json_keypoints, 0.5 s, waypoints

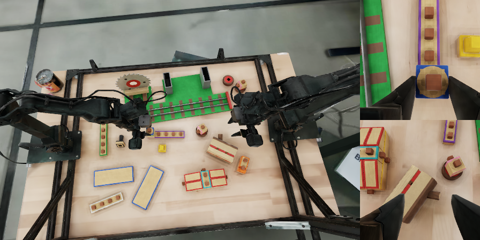R -39 -208 187, -9 51 -85, 100 7 -6, 44. L 21 106 67, -5 -48 -88, -100 9 0, 31. Camera -261 -15 890, 36 -2 -93, -9 -100 -2
{"right": {"points": [-28.4, -270.1, 289.5, -70.8, -210.6, 189.0, -6.6, -206.3, 185.2]}, "left": {"points": [26.5, 163.0, 172.2, -4.3, 108.1, 66.9, 46.2, 103.3, 66.9]}}

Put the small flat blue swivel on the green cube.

{"right": {"points": [-28.5, -269.2, 290.2, -71.3, -210.7, 189.1, -6.1, -206.3, 185.2]}, "left": {"points": [26.3, 164.9, 166.1, 10.7, 110.2, 59.9, 30.6, 108.3, 59.8]}}
